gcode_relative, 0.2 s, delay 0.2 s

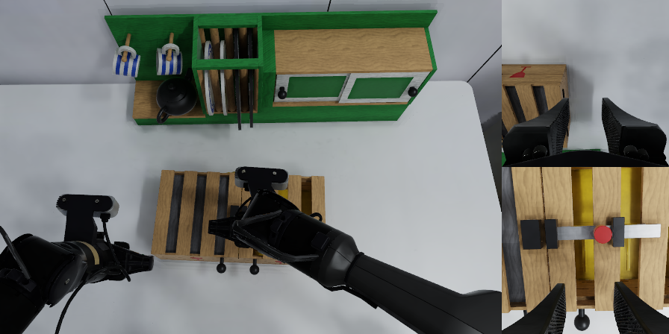R 263 -25 138, 17 0 -99, -11 -99 -2, 33. L 227 217 161, 18 -2 -98, 9 100 0, 33. Camera 137 -3 799, 35 -1 -94, -5 -100 0

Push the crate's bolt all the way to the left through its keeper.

T1 G91 G1 X6.0 Y-2.3 Z0.0 A0.4 B-0.1 C0.4 S34.0
T2 G91 G1 X0.0 Y0.0 Z0.0 A0.0 B0.0 C0.0 S34.2
